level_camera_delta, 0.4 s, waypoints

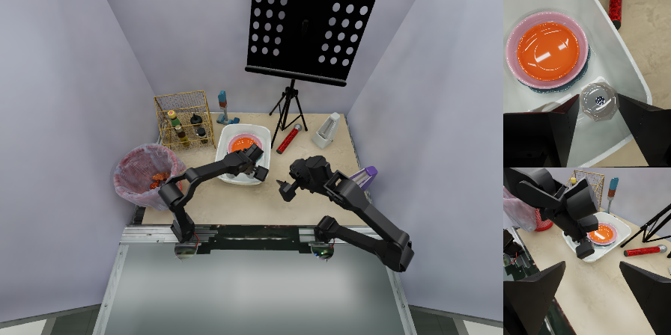R 134 687 345, -57 61 55, 69 -1 72, 82. L 1 860 465, 22 88 41, 88 0 -47, 48. Camera 950, 0 88 48, 100 0 0

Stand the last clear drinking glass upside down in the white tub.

R501500501501500499499 L500528501501500500457
